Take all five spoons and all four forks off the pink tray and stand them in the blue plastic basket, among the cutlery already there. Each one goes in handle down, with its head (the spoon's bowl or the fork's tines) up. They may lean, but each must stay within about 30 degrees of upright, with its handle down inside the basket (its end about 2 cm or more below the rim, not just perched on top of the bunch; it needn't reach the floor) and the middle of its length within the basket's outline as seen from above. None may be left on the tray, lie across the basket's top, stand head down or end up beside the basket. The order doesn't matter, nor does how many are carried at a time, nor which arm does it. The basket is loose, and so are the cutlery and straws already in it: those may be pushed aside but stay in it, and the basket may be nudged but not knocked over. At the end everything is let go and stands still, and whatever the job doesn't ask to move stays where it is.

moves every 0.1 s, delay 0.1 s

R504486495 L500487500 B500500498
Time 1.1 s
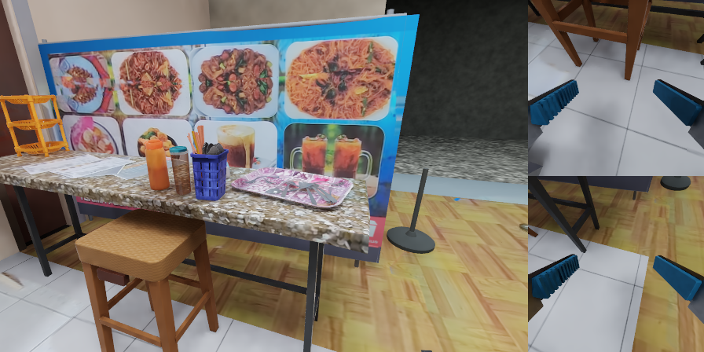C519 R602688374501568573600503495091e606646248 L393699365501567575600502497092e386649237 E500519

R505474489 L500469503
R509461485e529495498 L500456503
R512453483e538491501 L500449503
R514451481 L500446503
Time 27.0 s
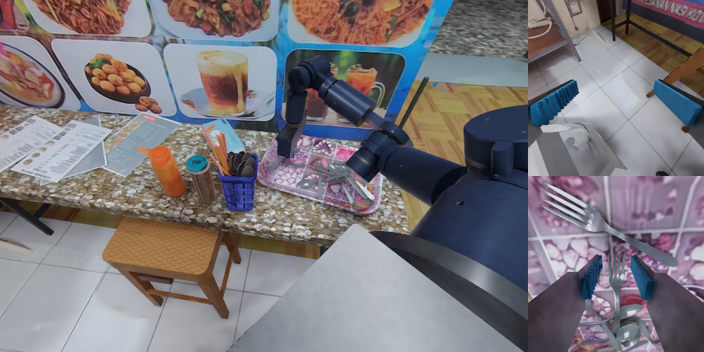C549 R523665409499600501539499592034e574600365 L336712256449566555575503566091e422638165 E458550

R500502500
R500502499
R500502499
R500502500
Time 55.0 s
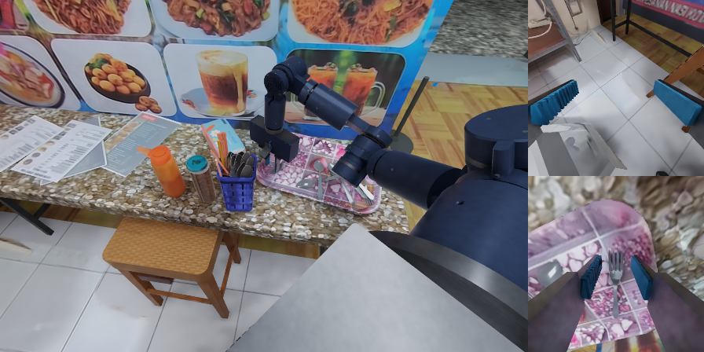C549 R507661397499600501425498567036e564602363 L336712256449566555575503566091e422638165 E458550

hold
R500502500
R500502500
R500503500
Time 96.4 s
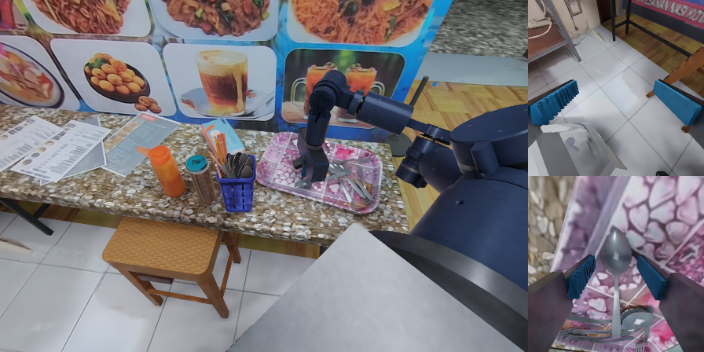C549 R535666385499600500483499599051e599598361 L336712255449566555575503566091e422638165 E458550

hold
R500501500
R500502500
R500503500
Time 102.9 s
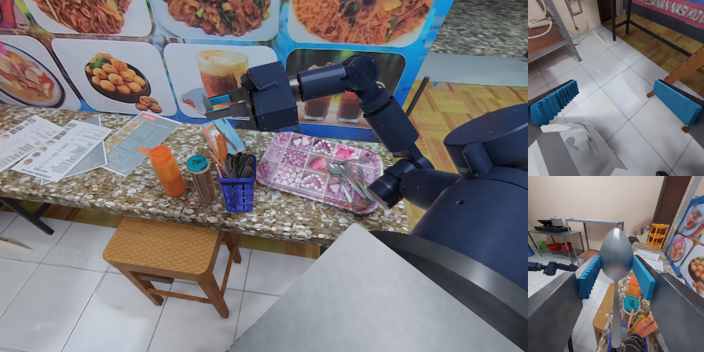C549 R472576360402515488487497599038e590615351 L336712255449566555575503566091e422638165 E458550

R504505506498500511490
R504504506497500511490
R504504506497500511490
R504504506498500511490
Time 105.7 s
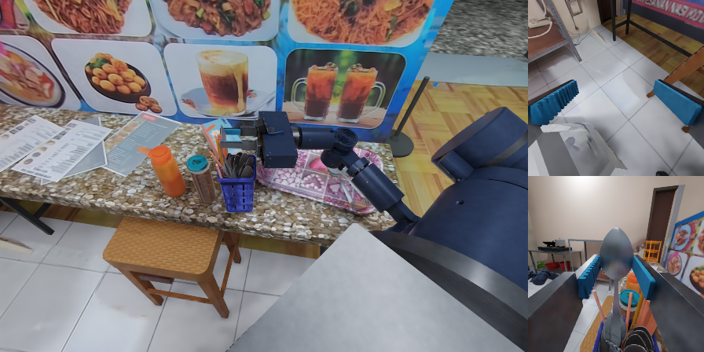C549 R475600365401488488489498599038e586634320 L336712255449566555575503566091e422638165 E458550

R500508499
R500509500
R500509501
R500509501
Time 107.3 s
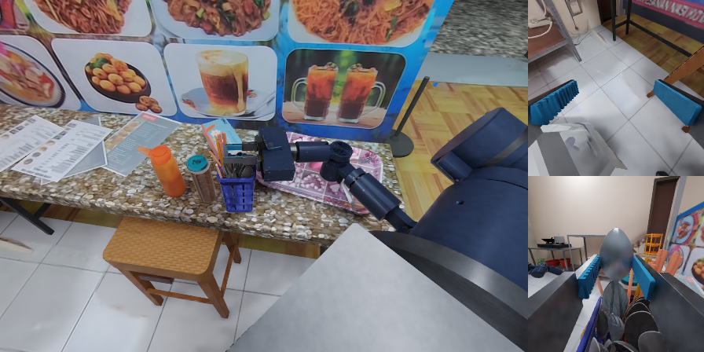C549 R474613366401491489489500599038e585635317 L336712255449566555575503566091e422638165 E458550

R500505500
R500505500
R500505500
R500504500
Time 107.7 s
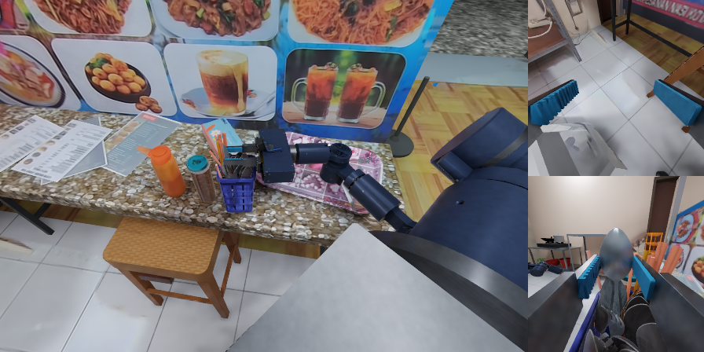C549 R474616366401491489489500599038e585635317 L336712255449566555575503566091e422638165 E458550

R500504500
R500503500499500499490
R500503500
R500503500
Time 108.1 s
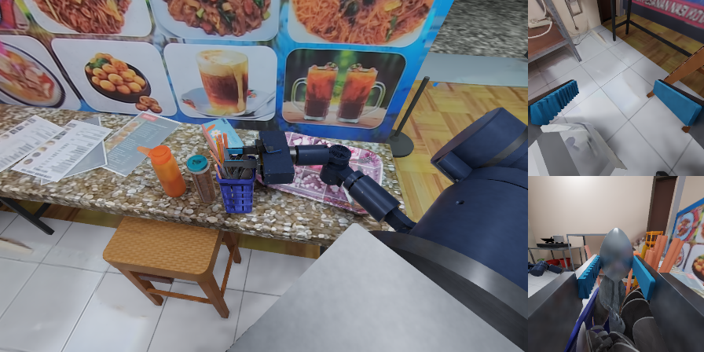C549 R474617366401492489489501599038e585635316 L336712255449566555575503566091e422638165 E458550

R500503500
R500502500
R500502500
R500502500
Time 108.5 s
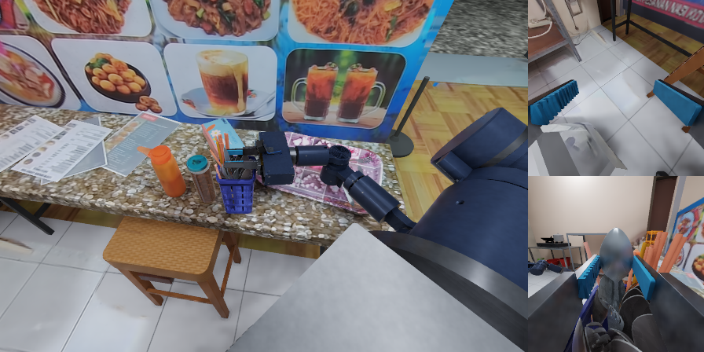C549 R474618366401492489489501599038e585635316 L336712255449566555575503566091e422638165 E458550

R499502500
R499502500
R500502500
R500502500
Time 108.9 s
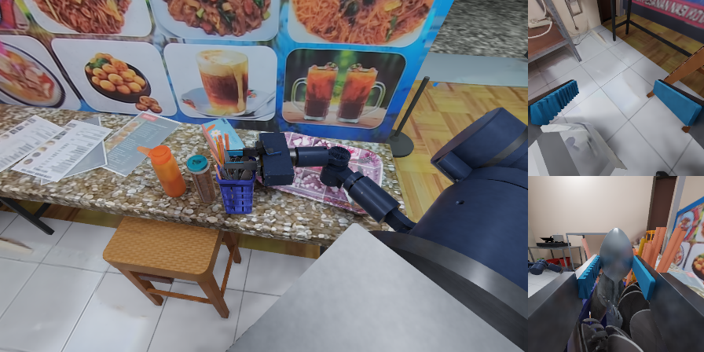C549 R474619367401492489489501599038e585635316 L336712255449566555575503566091e422638165 E458550

R500502500
R500502500
R500502500
hold
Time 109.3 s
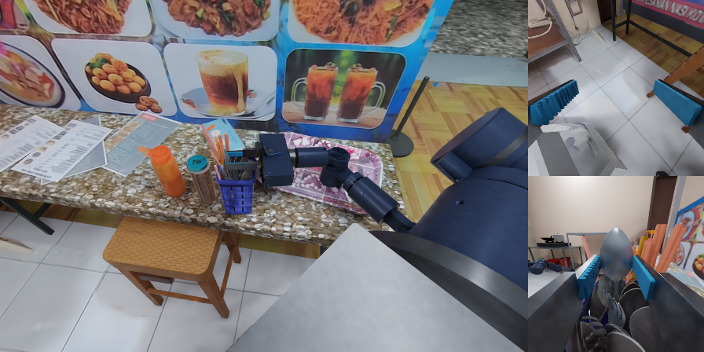C549 R474620367401492489489501599038e585635316 L336712255449566555575503566091e422638165 E458550

hold
hold
hold
R500501499500500499514
R500501500500500499509
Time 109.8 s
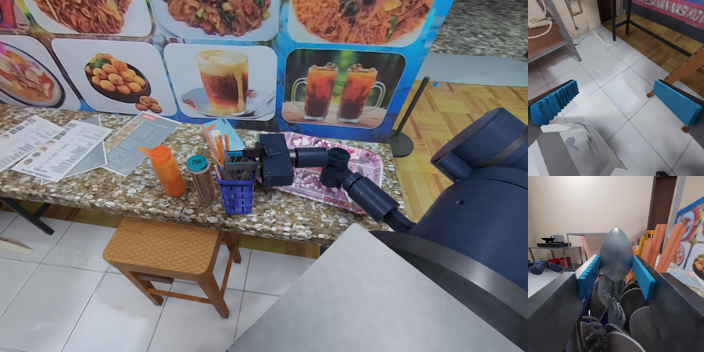C549 R474620367401492489489501599039e585635316 L336712255449566555575503566091e422638165 E458550

R500500500500500500506
hold
hold
hold
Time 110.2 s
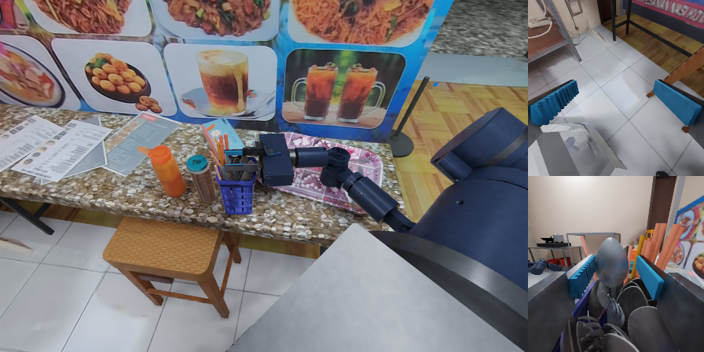C549 R474620367401492489489502599048e585635316 L336712255449566555575503566091e422638165 E458550

hold
R500491500
R499483500
R495476499
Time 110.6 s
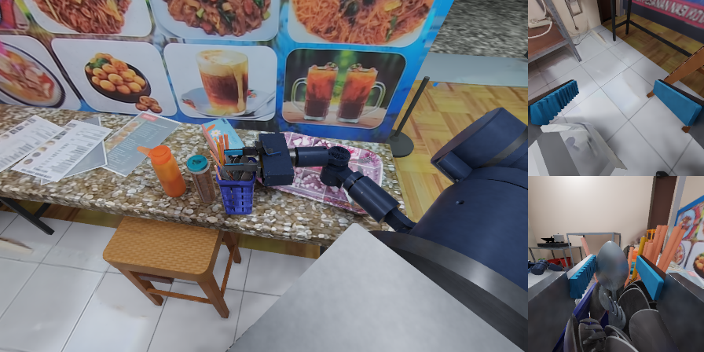C549 R474619366401493489489502599048e585635317 L336712255449566555575503566091e422638165 E458550

R492472499
R493479499
R495488500
R498494500
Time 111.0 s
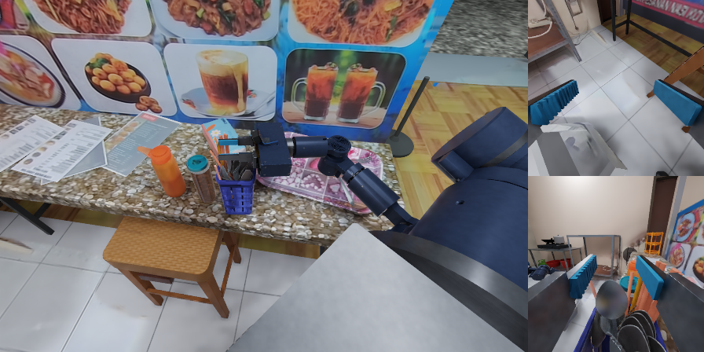C549 R472609366401493489489502599048e585635319 L336712255449566555575503566091e422638165 E458550

R500498500
hold
hold
R500502500500500500460
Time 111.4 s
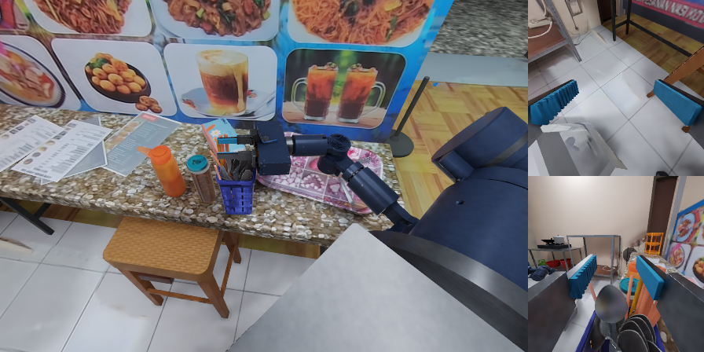C549 R471609366401493489489502599048e585634320 L336712255449566555575503566091e422638165 E458550

R500504500500500500460
R500506500500500500469
R500507500500500500489
R500508500
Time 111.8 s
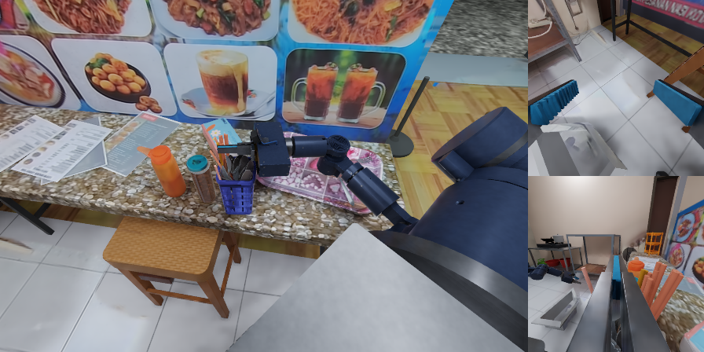C549 R471610366401493489489501599000e584635319 L336712255449566555575503566091e422638165 E458550

R500507500
R500504500
R500504500
R500505500
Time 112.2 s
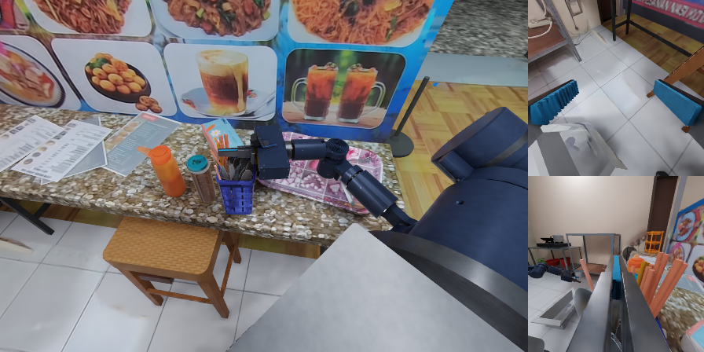C549 R471613366401493489489501599000e584635319 L336712255449566555575503566091e422638165 E458550

R500505500
R500504500
R500504499
R500504500
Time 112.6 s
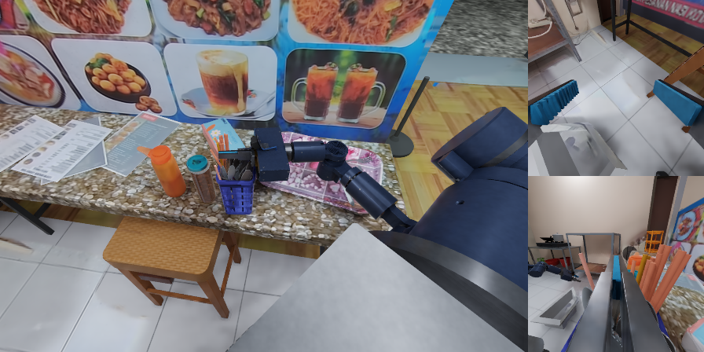C549 R471615366401493489489501599000e584635318 L336712255449566555575503566091e422638165 E458550

R500503500
R500503500
R500503500
R500502500
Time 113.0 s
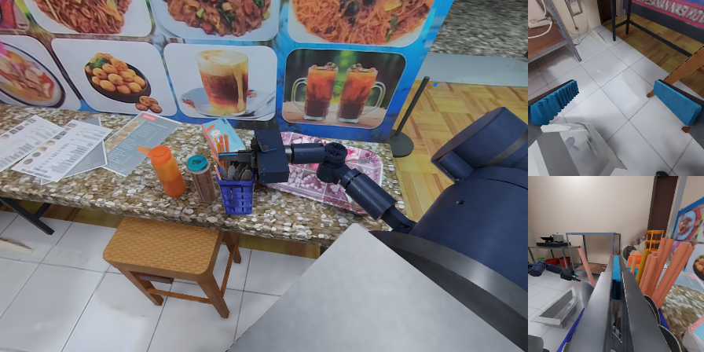C549 R471617366401493489489501599000e584635317 L336712255449566555575503566091e422638165 E458550

R500502500
R500502500
R500502500
hold
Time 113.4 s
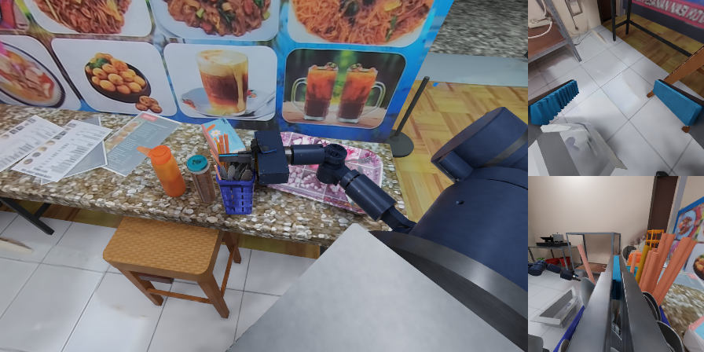C549 R471618366401493489489501599000e583635317 L336712255449566555575503566091e422638165 E458550

R500502500
R500502500
R500502500
R500502500
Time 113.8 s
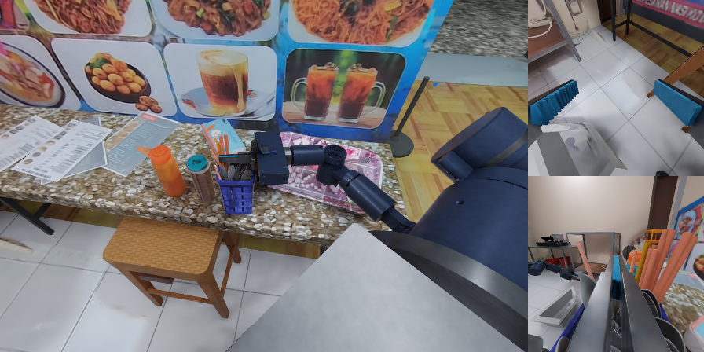C549 R471618366401493489489501599000e583635317 L336712255449566555575503566091e422638165 E458550

R500502500
R500502499
R500502500
hold
